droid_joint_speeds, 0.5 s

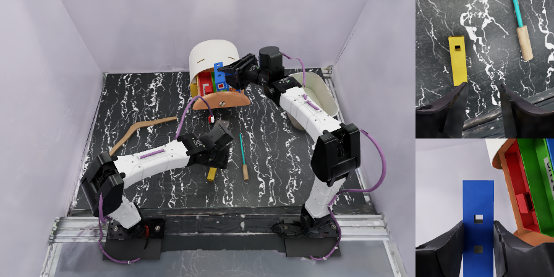R joints 21 104 92 -8 -23 84, 467 -14 300, 66 67 -34, -25 -23 -94, 32. L joints -57 90 67 -37 -12 -41, 209 5 117, 43 -30 -85, -27 -94 19, 40. Camera -178 25 951, 50 2 -86, 0 -100 -3

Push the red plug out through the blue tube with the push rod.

[-0.03, 0.15, 0.26, -0.34, -0.07, 0.08, 1.00, -0.20, 0.73, 0.80, -0.46, -0.17, -0.45, 0.56]
